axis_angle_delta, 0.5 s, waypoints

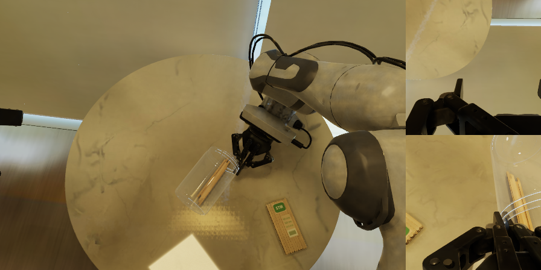R 433 -99 57, -68 40 -61, 51 86 0, 6. L 349 366 399, 46 0 -89, 0 100 0, 88. Camera 70 -48 969, 45 6 -89, 13 -99 0

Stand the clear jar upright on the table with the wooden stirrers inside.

right position: 0.0 -0.1 2.2; rotation: -0.88 0.41 -0.23 0.2; gripper: 0.0
